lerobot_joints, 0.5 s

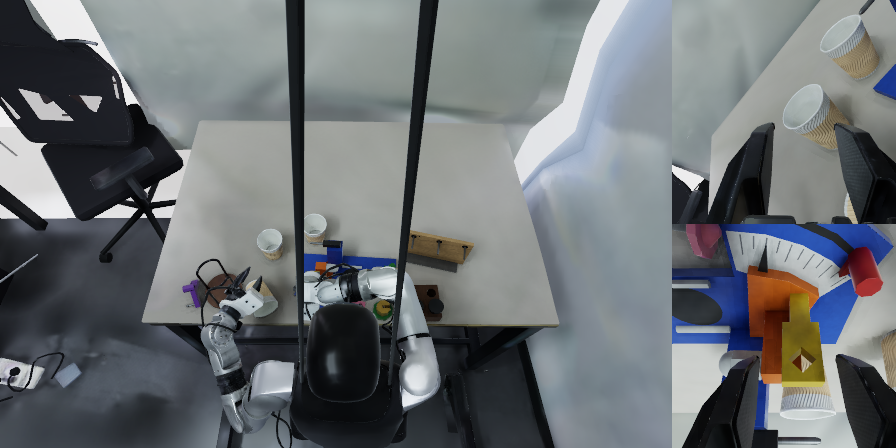R joints -108 -8 97 5 -18 18 70, 291 85 93, 50 -2 -87, 3 100 -1, 40. L joints 7 22 40 -29 7 -3 -58, 270 234 153, 93 -31 -18, -34 -64 -69, 35. Camera -117 3 1061, 51 3 -86, 3 -100 -2
{"right_j1.pos": -108.2, "right_j2.pos": -7.6, "right_j3.pos": 96.6, "right_j4.pos": 5.1, "right_j5.pos": -18.3, "right_j6.pos": 17.7, "right_j7.pos": 69.9, "right_grip.pos": 48, "left_j1.pos": 6.6, "left_j2.pos": 21.9, "left_j3.pos": 39.7, "left_j4.pos": -28.7, "left_j5.pos": 7.0, "left_j6.pos": -2.6, "left_j7.pos": -57.6, "left_grip.pos": 42}

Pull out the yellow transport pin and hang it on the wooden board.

{"right_j1.pos": -106.6, "right_j2.pos": -4.8, "right_j3.pos": 98.6, "right_j4.pos": 11.7, "right_j5.pos": -19.1, "right_j6.pos": 14.7, "right_j7.pos": 67.4, "right_grip.pos": 50, "left_j1.pos": 6.6, "left_j2.pos": 21.9, "left_j3.pos": 39.7, "left_j4.pos": -28.7, "left_j5.pos": 7.0, "left_j6.pos": -2.6, "left_j7.pos": -57.6, "left_grip.pos": 44}
